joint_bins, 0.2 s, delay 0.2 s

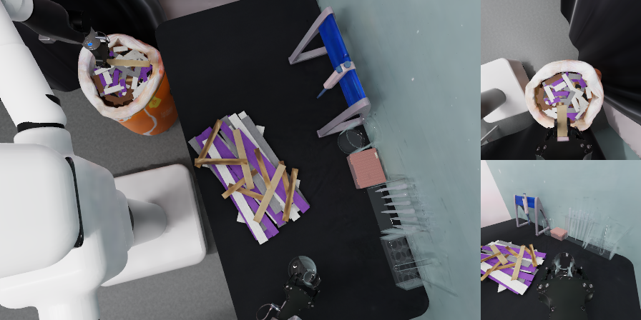R joints -7 57 -6 -97 48 3 28, 487 -272 181, 75 61 -25, 63 -78 0, 39. L joints -56 108 126 -91 122 -9 19, 19 588 -24, 0 -1 -100, 32 95 -1, 23. Camera 347 -67 1154, 4 16 -99, 97 -24 0

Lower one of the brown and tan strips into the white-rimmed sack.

128 127 129 138 128 122 133 0 146 99 144 155 99 158 124 0
